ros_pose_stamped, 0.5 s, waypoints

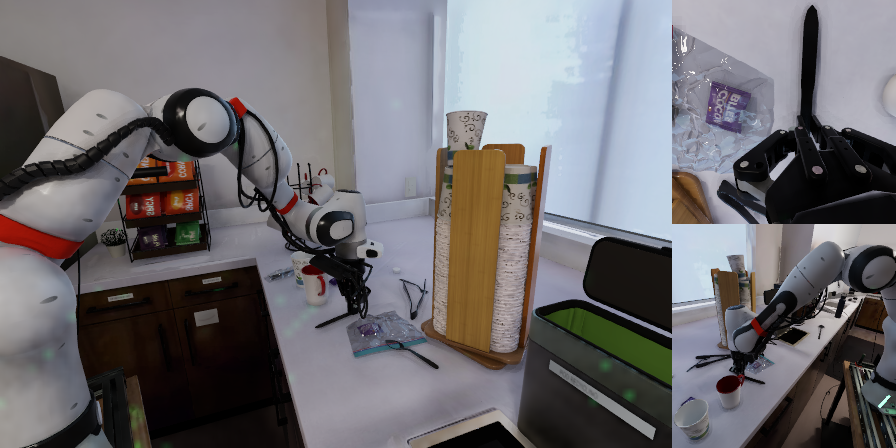R 647 127 16, -2 1 -100, 1 100 1, 15. Camera 130 -562 511, 55 79 -27, 81 -58 -5
pose: {position: {x: 0.6468, y: 0.1266, z: 0.0164}, orientation: {x: -0.003, y: -1.000, z: -0.003, w: 0.009}}
gripper: {position: 0.0151}

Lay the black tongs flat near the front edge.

pose: {position: {x: 0.6584, y: 0.1278, z: 0.0177}, orientation: {x: 0.001, y: -1.000, z: 0.000, w: 0.004}}
gripper: {position: 0.0321}
